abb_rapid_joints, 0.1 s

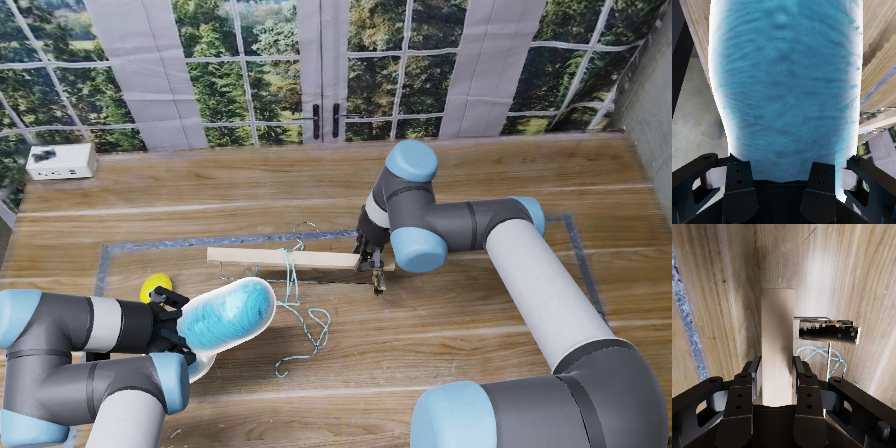R joints -179 -67 93 -117 -75 91, 618 -43 149, 0 25 -97, -100 0 0, 27. L joints -177 -93 125 -133 -137 -98, 442 226 243, 17 -72 -67, 99 14 9, 40. Camera 42 46 1131, 55 -4 -83, -7 -100 0
T_ROB_R: MoveAbsJ [-179.0,-66.6,92.9,-116.7,-75.4,90.8], vmax, fine, tool0;
T_ROB_R: g_MoveTo 26.9;
T_ROB_L: MoveAbsJ [-177.3,-93.1,125.0,-132.8,-137.0,-97.9], vmax, fine, tool0;
T_ROB_L: g_MoveTo 39.7;

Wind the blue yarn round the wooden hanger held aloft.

T_ROB_R: MoveAbsJ [-178.6,-65.8,94.1,-118.8,-76.3,91.1], vmax, fine, tool0;
T_ROB_R: g_MoveTo 0.0;
T_ROB_L: MoveAbsJ [-178.7,-93.3,124.8,-131.8,-131.7,-97.7], vmax, fine, tool0;
T_ROB_L: g_MoveTo 0.1;
